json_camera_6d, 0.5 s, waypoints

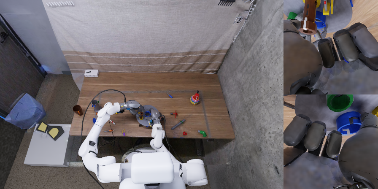R 56 179 1423, -40 23 89, -57 70 -44, 51, tips -54 -135 234, -54 -196 235, -22 -142 136, 2 -144 130, 17 -149 127. L -5 163 1364, 37 72 58, 49 -68 54, 30, tips -73 151 214, -73 192 216, -40 150 120, -16 154 117, 1 158 112. Camera 1402, -2 -54 -84
{"right": {"position": [0.056, 0.179, 1.423], "rotation": [0.722, 0.676, 0.147, -0.567, 0.700, -0.435], "gripper": 0.051, "thumb": [-0.054, -0.135, 0.234], "index": [-0.054, -0.196, 0.235], "middle": [-0.022, -0.142, 0.136], "ring": [0.002, -0.144, 0.130], "little": [0.017, -0.149, 0.127]}, "left": {"position": [-0.005, 0.163, 1.364], "rotation": [-0.789, -0.090, 0.608, 0.493, -0.684, 0.538], "gripper": 0.030, "thumb": [-0.073, 0.151, 0.214], "index": [-0.073, 0.192, 0.216], "middle": [-0.040, 0.150, 0.120], "ring": [-0.016, 0.154, 0.117], "little": [0.001, 0.158, 0.112]}}

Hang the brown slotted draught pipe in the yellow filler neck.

{"right": {"position": [0.056, 0.179, 1.423], "rotation": [0.722, 0.676, 0.147, -0.566, 0.700, -0.436], "gripper": 0.003, "thumb": [-0.054, -0.135, 0.234], "index": [-0.054, -0.196, 0.235], "middle": [-0.022, -0.142, 0.136], "ring": [0.002, -0.144, 0.130], "little": [0.017, -0.149, 0.127]}, "left": {"position": [-0.003, 0.166, 1.371], "rotation": [-0.801, -0.084, 0.593, 0.490, -0.662, 0.567], "gripper": 0.000, "thumb": [-0.073, 0.151, 0.214], "index": [-0.072, 0.192, 0.216], "middle": [-0.040, 0.150, 0.120], "ring": [-0.016, 0.154, 0.117], "little": [0.001, 0.158, 0.112]}}
